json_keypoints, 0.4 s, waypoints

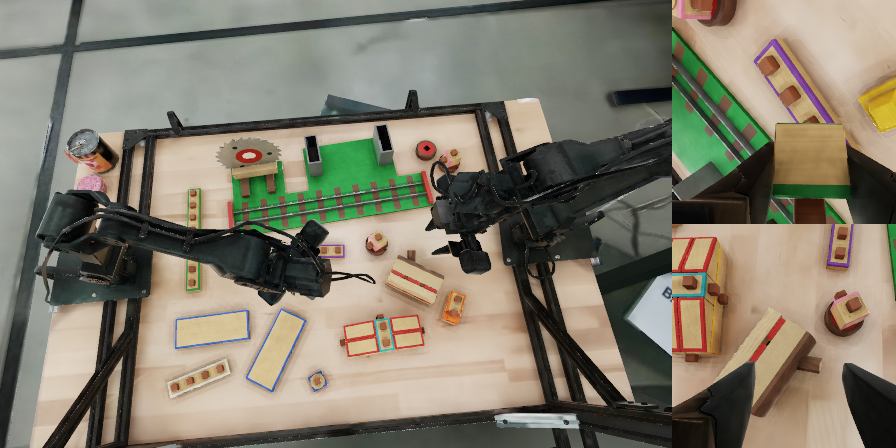R -39 -209 187, -9 51 -85, 100 7 -6, 44. L -21 43 92, 39 -31 -87, -59 64 -50, 31. Camera -261 -15 890, 36 -2 -93, -9 -100 -2
{"right": {"points": [-28.4, -270.1, 289.5, -70.7, -210.7, 188.9, -6.6, -206.4, 185.1]}, "left": {"points": [-67.6, 80.0, 196.2, -35.6, 59.0, 79.7, -5.5, 26.4, 105.0]}}

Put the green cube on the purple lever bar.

{"right": {"points": [-28.6, -269.6, 289.8, -71.3, -210.4, 189.1, -6.1, -206.0, 185.2]}, "left": {"points": [-67.9, 101.6, 173.3, 7.8, 98.2, 79.6, 9.3, 78.7, 83.7]}}
